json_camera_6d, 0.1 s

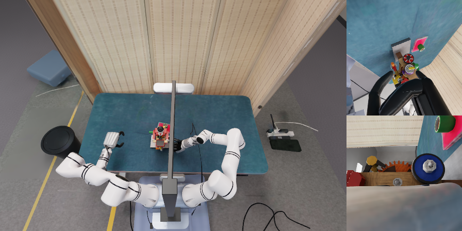R -38 177 1281, -74 -57 35, -2 55 84, 47, tips -27 90 128, -43 128 148, -35 73 84, -48 74 69, -61 80 56. L -340 161 1202, 72 10 69, 4 -99 11, 43, tips 30 87 120, 52 127 139, 44 73 82, 57 75 69, 70 80 55. Camera 1303, 1 -54 -84
{"right": {"position": [-0.038, 0.177, 1.281], "rotation": [0.670, -0.613, 0.418, -0.020, 0.548, 0.836], "gripper": 0.047, "thumb": [-0.027, 0.090, 0.128], "index": [-0.043, 0.128, 0.148], "middle": [-0.035, 0.073, 0.084], "ring": [-0.048, 0.074, 0.069], "little": [-0.061, 0.080, 0.056]}, "left": {"position": [-0.340, 0.161, 1.202], "rotation": [-0.695, 0.055, 0.717, 0.036, -0.993, 0.112], "gripper": 0.043, "thumb": [0.030, 0.087, 0.120], "index": [0.052, 0.127, 0.139], "middle": [0.044, 0.073, 0.082], "ring": [0.057, 0.075, 0.069], "little": [0.070, 0.080, 0.055]}}

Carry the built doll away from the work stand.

{"right": {"position": [-0.038, 0.177, 1.281], "rotation": [0.671, -0.613, 0.418, -0.020, 0.548, 0.836], "gripper": 0.000, "thumb": [-0.027, 0.090, 0.128], "index": [-0.043, 0.127, 0.148], "middle": [-0.035, 0.073, 0.084], "ring": [-0.048, 0.074, 0.069], "little": [-0.061, 0.080, 0.056]}, "left": {"position": [-0.353, 0.167, 1.194], "rotation": [-0.730, 0.059, 0.681, 0.032, -0.992, 0.121], "gripper": 0.050, "thumb": [0.030, 0.087, 0.120], "index": [0.053, 0.126, 0.139], "middle": [0.044, 0.073, 0.082], "ring": [0.057, 0.075, 0.069], "little": [0.070, 0.080, 0.055]}}
